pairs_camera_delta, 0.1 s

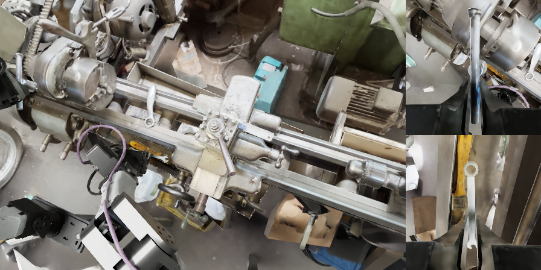R -179 65 903, -3 -25 97, 19 -95 -25, 10. L -387 -95 604, -4 -43 90, 96 -26 -8, 11. Camera 748, -17 -29 -94

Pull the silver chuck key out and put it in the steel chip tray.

R: position x=+1 y=+2 z=+0 rotation rx=+0.0 ry=+0.4 rz=+0.1 grip=-10 | L: position x=+0 y=+0 z=+0 rotation rx=+0.0 ry=-0.1 rz=-0.1 grip=-11
